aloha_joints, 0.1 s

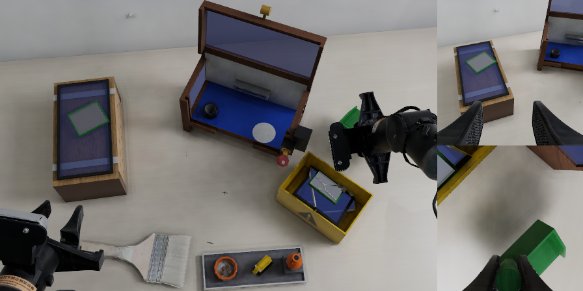R joints 1 102 -63 1 33 -92, 403 -291 98, 40 3 -91, 91 2 40, 15. L joints -15 45 -35 -1 25 1, 257 225 280, 85 -24 -47, -29 -96 -2, 42. Camera 4 33 950, 44 -6 -89, -13 -99 0
[-0.261, 0.782, -0.609, -0.013, 0.434, 0.023, 0.42, 0.024, 1.786, -1.096, 0.024, 0.572, -1.604, 0.15]

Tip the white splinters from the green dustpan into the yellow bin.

[-0.261, 0.782, -0.609, -0.013, 0.434, 0.023, 0.42, -0.011, 1.870, -1.115, -0.020, 0.458, -1.645, 0.00]
